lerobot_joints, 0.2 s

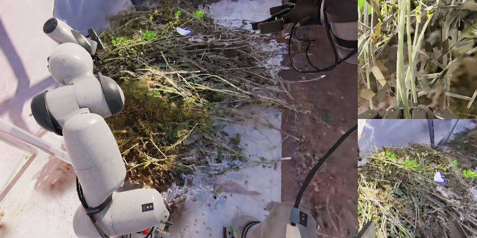R joints 74 -27 -64 -115 28 139 -68, 632 -106 542, 48 70 -53, 82 -57 0, 89. L joints 22 44 19 -75 -31 135 101, 690 678 217, 38 7 -92, -69 -65 -33, 10. Camera 70 -1 923, 41 19 -89, 21 -97 -11
{"right_j1.pos": 73.5, "right_j2.pos": -27.4, "right_j3.pos": -64.2, "right_j4.pos": -114.7, "right_j5.pos": 27.6, "right_j6.pos": 138.9, "right_j7.pos": -67.7, "right_grip.pos": 100, "left_j1.pos": 22.0, "left_j2.pos": 43.7, "left_j3.pos": 19.2, "left_j4.pos": -75.2, "left_j5.pos": -31.3, "left_j6.pos": 134.7, "left_j7.pos": 100.5, "left_grip.pos": 12}

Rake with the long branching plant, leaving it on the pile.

{"right_j1.pos": 73.5, "right_j2.pos": -27.4, "right_j3.pos": -64.2, "right_j4.pos": -114.7, "right_j5.pos": 27.6, "right_j6.pos": 138.9, "right_j7.pos": -67.7, "right_grip.pos": 100, "left_j1.pos": 22.4, "left_j2.pos": 40.0, "left_j3.pos": 18.3, "left_j4.pos": -81.2, "left_j5.pos": -31.7, "left_j6.pos": 136.3, "left_j7.pos": 106.0, "left_grip.pos": 0}
